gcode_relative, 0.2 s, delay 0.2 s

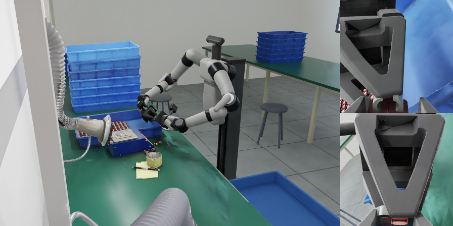R 391 40 152, -35 94 0, 72 27 -64, 22. L 388 53 150, 17 -96 -24, -68 6 -73, 34. Camera 890 1714 818, -31 -89 -34, -94 33 0

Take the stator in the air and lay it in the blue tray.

T1 G91 G1 X4.0 Y-21.7 Z-4.8 A-4.5 B-1.8 C2.0 S11.9
T2 G91 G1 X-1.1 Y13.1 Z1.2 A0.7 B0.4 C-0.2 S35.5
